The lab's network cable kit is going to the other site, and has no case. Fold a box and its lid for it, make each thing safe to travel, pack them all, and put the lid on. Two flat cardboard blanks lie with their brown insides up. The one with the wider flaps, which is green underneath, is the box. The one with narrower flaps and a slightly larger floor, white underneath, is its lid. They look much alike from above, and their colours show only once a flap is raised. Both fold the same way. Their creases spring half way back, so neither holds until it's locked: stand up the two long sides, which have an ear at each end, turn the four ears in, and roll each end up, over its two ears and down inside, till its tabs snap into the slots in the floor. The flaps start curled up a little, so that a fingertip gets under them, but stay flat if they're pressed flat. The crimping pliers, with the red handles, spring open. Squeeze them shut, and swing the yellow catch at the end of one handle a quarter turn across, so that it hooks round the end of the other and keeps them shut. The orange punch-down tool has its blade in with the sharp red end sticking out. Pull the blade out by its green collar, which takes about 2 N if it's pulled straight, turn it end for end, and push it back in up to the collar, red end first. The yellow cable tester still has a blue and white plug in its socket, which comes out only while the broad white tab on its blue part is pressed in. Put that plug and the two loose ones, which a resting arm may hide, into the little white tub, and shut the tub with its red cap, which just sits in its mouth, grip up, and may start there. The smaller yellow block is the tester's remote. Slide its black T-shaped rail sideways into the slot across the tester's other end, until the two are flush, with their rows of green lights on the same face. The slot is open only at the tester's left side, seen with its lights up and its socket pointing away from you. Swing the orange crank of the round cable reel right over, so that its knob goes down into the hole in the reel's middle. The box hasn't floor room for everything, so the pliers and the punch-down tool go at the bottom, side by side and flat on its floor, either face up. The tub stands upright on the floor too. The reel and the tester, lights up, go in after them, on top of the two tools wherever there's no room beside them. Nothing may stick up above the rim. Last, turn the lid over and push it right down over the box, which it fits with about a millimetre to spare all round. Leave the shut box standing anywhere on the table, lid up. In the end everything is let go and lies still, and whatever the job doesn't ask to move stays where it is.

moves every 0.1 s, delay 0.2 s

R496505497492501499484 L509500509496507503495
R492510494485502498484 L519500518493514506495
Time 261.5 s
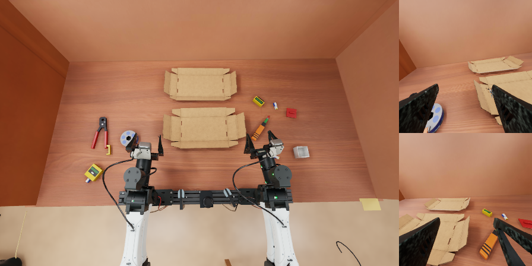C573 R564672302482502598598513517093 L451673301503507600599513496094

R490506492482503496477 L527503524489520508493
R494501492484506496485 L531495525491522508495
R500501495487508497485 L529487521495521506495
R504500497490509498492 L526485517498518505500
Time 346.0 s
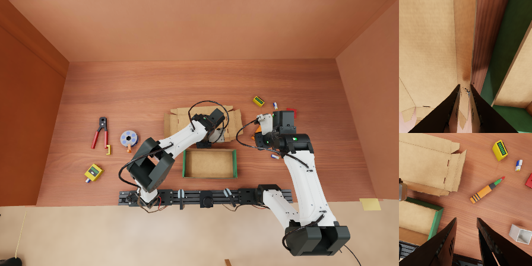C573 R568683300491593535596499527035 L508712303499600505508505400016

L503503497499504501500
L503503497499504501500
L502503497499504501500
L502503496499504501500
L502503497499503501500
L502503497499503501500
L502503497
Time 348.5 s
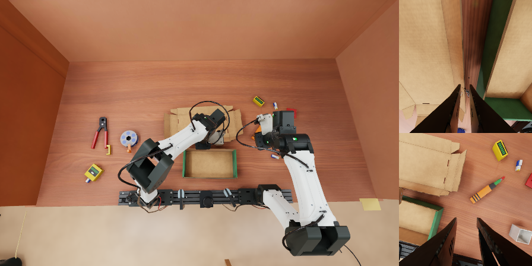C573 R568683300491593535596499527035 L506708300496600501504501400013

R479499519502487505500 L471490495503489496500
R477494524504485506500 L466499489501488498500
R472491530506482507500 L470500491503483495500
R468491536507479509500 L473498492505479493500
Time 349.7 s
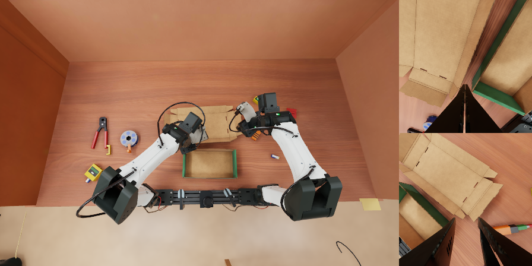C573 R549688317463589525575513565039 L490701298508598517542512410000

R469492531507480509500 L480502496506476494500
R474491527507484508500 L482501496505479496500
R472493526506483508500 L481501496506477495500
R469493528506480509500 L481503495507475494500
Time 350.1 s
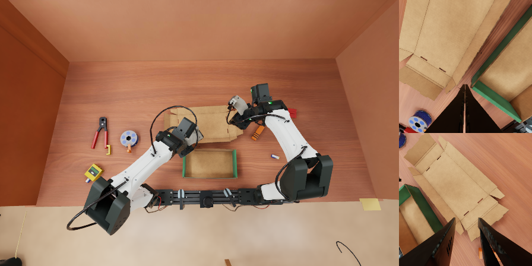C573 R540690325452586518560517578039 L486701296509597524559514421000

R463495534506477511500 L478503493507472493500
R463497533506476511500 L478503494507471492500
R472494524506482509500 L481503496506477495500
R472493524507482510500 L481503495505477495500
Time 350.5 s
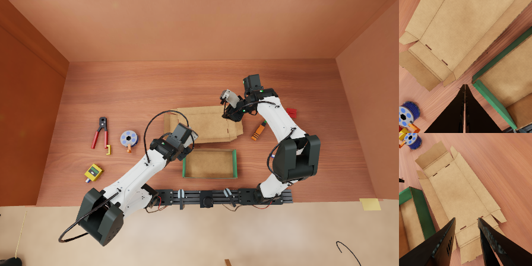C573 R532691333444582510544520587039 L483701295510594531573514433000

R469493527507480511500 L482504495506476494500
R474495524506484509500 L484503495506480495500
R473501523506483509500 L484503495506479495500
R472501525506482510500 L483504495506478494500
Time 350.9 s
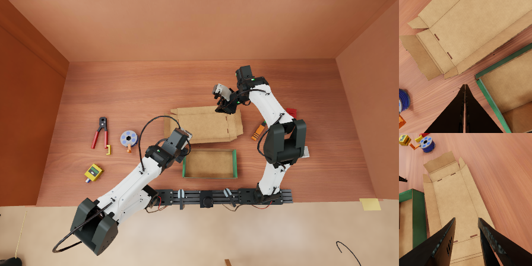C573 R522692341436577500524520595039 L479702293509592539587512452000

R474501525506484509500 L485504495506481495500
R477511522505486508500 L485504495506481495500
R480514522506488507500 L486504496506482496500
R482516522506489506500 L485504496505482496500
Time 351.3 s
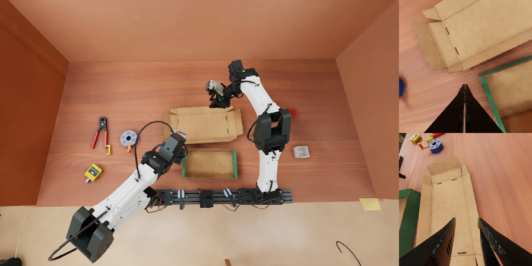C573 R516695347432573491509520598039 L476702292507590544593510465000

R485515517504490505500 L486504497505484496500
R490507512504493504500 L484504496506480495500
R493500508504496504500 L482505494507477494500
R495494505503498504500 L484504495506480495500
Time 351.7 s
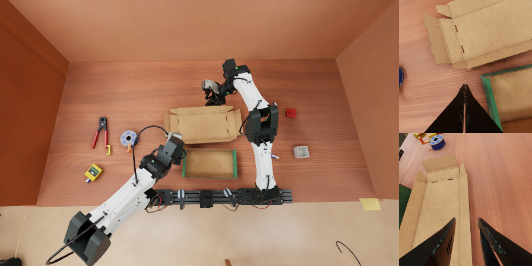C573 R511702352431571485497518598039 L474702291504587548598506480000

R496494504502499503500 L484504496506481496500
R497495504502499503500 L484504496505482496500
R497496504502500503500 L483506495505482497500
R497497504 L484505495505484497500
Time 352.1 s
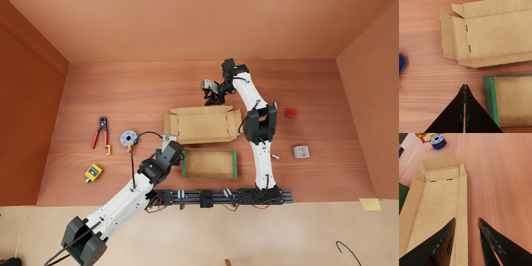C573 R510701352431571485496516599039 L471702290501585553600502496000

R497497503 L489505497503489499500
R498497502 L493504499501494500500
R498497502 L495504499500497501500
R498497502 L495504499
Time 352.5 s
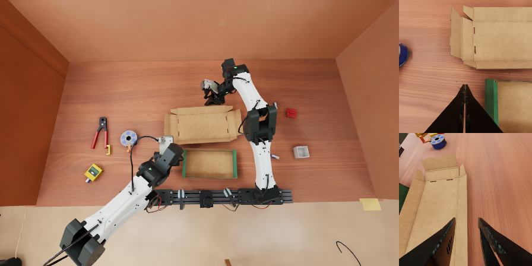C573 R510701353431571485496516599039 L470702290498583555600498505000

R498497502 L495502500501497500500
R498497502 L496502500501497500500
R498497502 L496502500501497500500
R498497502 L495502500501497500500
R498497502 L496501500502497500500
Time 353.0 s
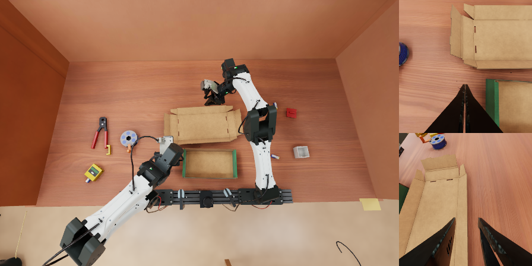C573 R510701353431571485496516599039 L469703290498584554600499505000

R498497501 L496501500502497500500
R499498501 L496501500502497500500
L495501500502497500500
L495501500501497500500
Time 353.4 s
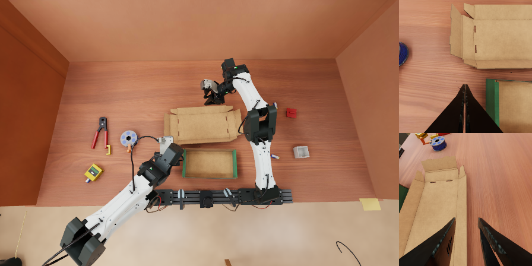C573 R510701353430570486495516599039 L470703290498584554600499505000

L495501500
L495501500
L496501500
L496501500
R498512499496500499500 L495501500
R495523498492501499500 L495501500
R493530498490501499500 L495501500
R494527497491502499500 L496501500
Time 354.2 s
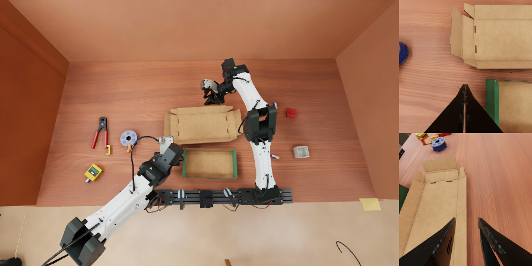C573 R509702353429569486495516599039 L469703290498584554600499506000

R496519493494501499500 L496501500
R498511490497501500500 L496501500
R499510487 L496501500
R499499490 L496501500
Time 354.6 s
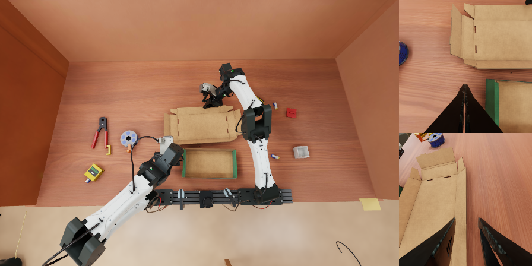C573 R509711352430568481496524597039 L469703290498584554600499506000

R498488493 L496501500
R498489493 L496501500
R498489493 L496501499
R498492497 L497502499
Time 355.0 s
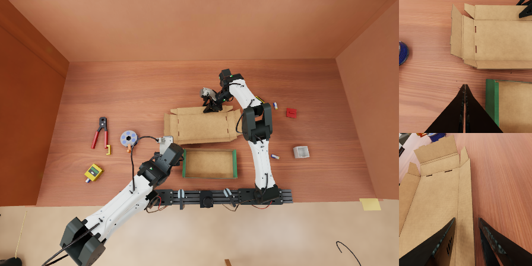C573 R509715348429567479496526596039 L469703290497584554600499507000

R498495500502500499500 L498502499
R498495501 L498503499
R498495501 L498503499
R499495500 L498503499
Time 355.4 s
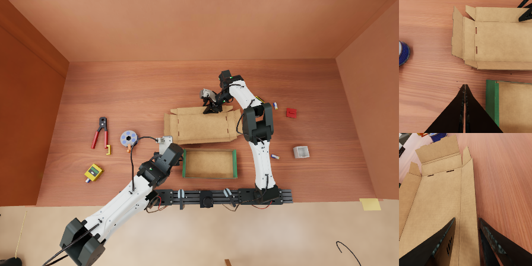C573 R508715347429567479496526597039 L469703290497583555600499507000

R499495500 L498503499
R499495500 L498503499
R499495500 L498503499
R499495500 L498503499
R499495500 L499502499
R500495501
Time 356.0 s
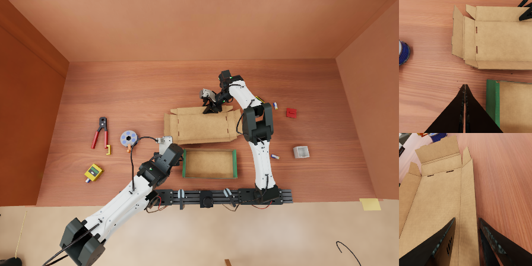C573 R508715347429567479496525597039 L469703289497584555600499507000

R501495502
R502496502
R501496502
R501496502
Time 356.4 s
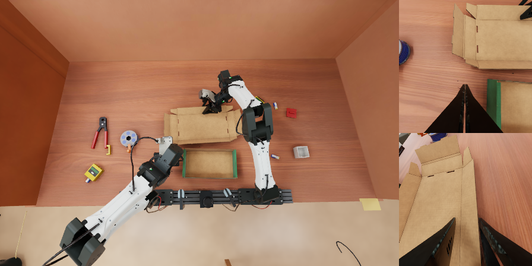C573 R508715347430568479496525597039 L469703289497584555600499507000

R501496502
R502493502502500500488
R503489502502501500488
R503486499501501500484
R503486497501501500490
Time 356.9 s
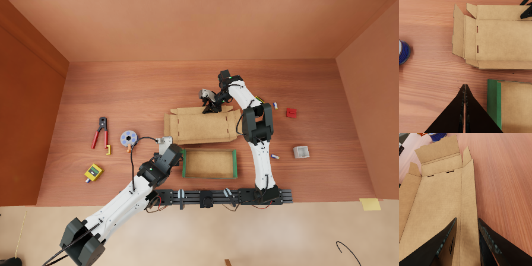C573 R508714347430568480496525597031 L469704289496584555600499508000

R503488495500501500483
R502491494500500500488
R502495496500500500489
R501498498500500500495
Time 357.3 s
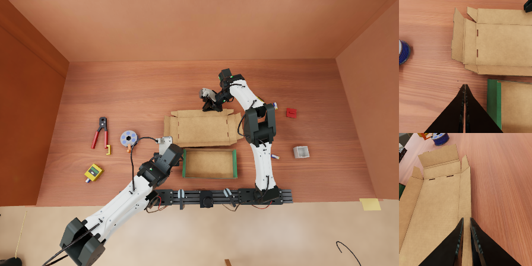C573 R508710345430568480497524597008 L469704289496584555600499508000

hold
hold
hold
R502499500509500500500
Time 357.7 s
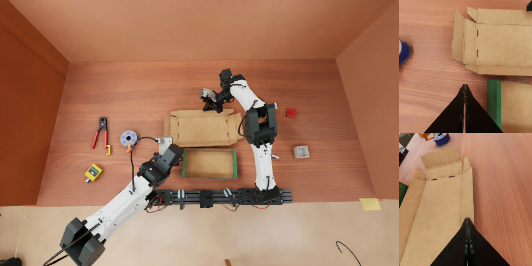C573 R509710344430568480497525597000 L469703289496584555600499508000

R503499499518501499500
R504496495519501498500
R503495492517501498500
R501502494508500499500
R500510495500499499500
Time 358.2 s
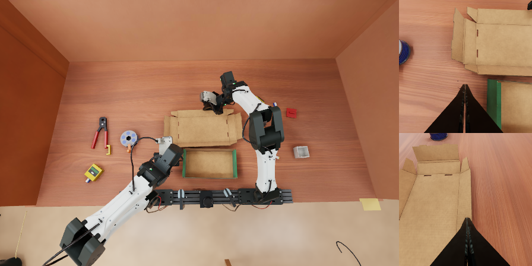C573 R509708345429570495497503600000 L469703289496584555600499508000

R499511498
R499511499
R499511499
R500511499
R500511499
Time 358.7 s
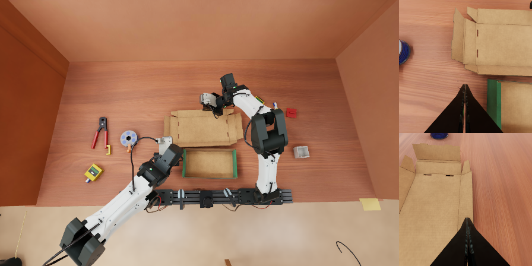C573 R508707343429570499496498600000 L469703289497584555600499508000

R500511499
R501511499
R501511499
R500511499
R501511499
R501511499
R501511499
R500511499
R501511499
R500506506497500500525
R500501512495500499525
R501501516488500499526
R503504517483501499511
R503511514480501499510
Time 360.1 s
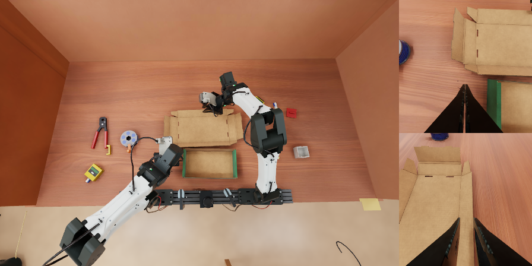C573 R508705344430571494496505600029 L469703289497584555600499508000

R504514512478501499506
R505520506483501500500
R504525502490501502500
R504525495493501502500
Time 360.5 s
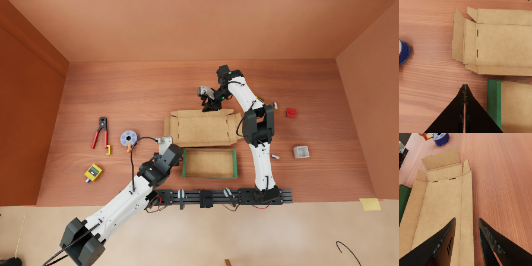C573 R507707346434572478497527596039 L469703289497584555600499508000

R504522493493501501500
R504520493493501501500
R502510493496501502500
R500502491498501502500
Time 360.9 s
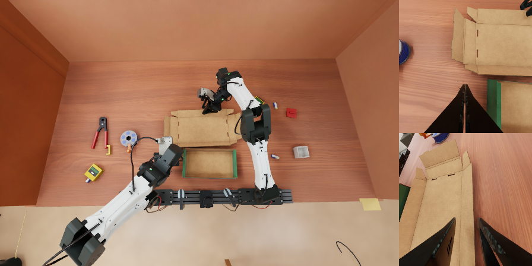C573 R508711344434571474498533594039 L469703289497584555600499508000

R502500494
R503493502502501501500
R503495504
R503496503
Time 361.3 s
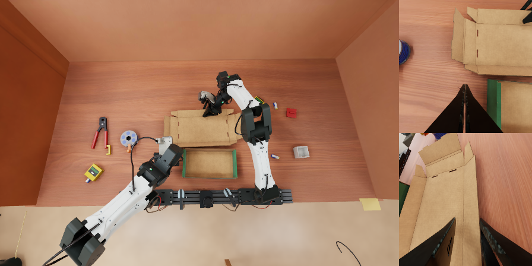C573 R508714342434570472498536593039 L469703289497584555600499508000

R503495503
R503494503
R503494503
R503494503
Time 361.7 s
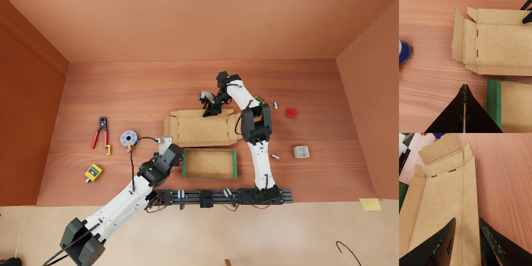C573 R508714342434570472498535594039 L469703289497584555600499508000

R503494503
R503494504
R503494504
R503494504
R503494504
R503494504
R503494504
R502494503
R501495502
R501497502
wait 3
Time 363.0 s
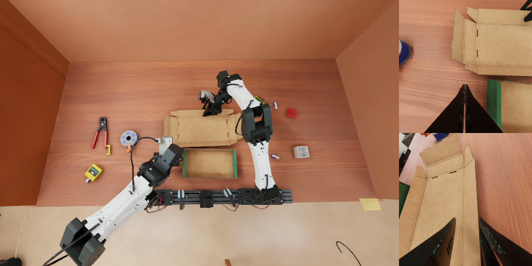C573 R508713342434570473498534594039 L469703289497584555600499508000

R502501505499501501486
R503503509499501502486
R504504513500501502479
R506511512498501501486
R505515500496501501490
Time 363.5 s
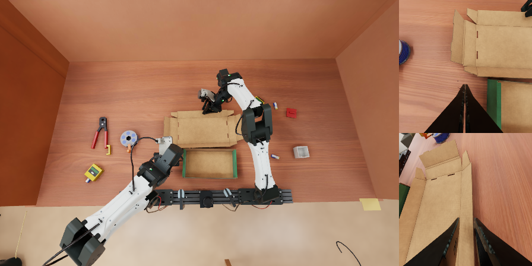C573 R508711344433570475498532595022 L469703289497584555600499508000

R502514490496501501500
R500511483495500501489
R498499484497500501491
R498495490499500501493
